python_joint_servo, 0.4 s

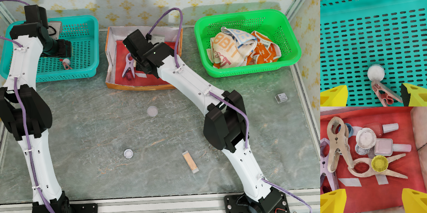R joints 38 140 132 -56 23 44, 491 -1 113, 56 -6 -83, -17 -98 -5, 59. L joints 9 145 138 -59 0 8, 583 359 87, 41 4 -91, -3 -100 -6, 56. Camera 1 -2 858, 39 -1 -92, -6 -100 -1
right.servo_j([0.658, 2.445, 2.305, -0.973, 0.408, 0.760])
right.gripper.move(0.059)
left.servo_j([0.157, 2.534, 2.416, -1.027, -0.001, 0.134])
left.gripper.move(0.056)

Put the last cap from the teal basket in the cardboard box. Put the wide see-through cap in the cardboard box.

right.servo_j([0.725, 2.295, 2.193, -1.115, 0.315, 0.857])
right.gripper.move(0.065)
left.servo_j([0.158, 2.527, 2.399, -1.010, 0.000, 0.132])
left.gripper.move(0.057)
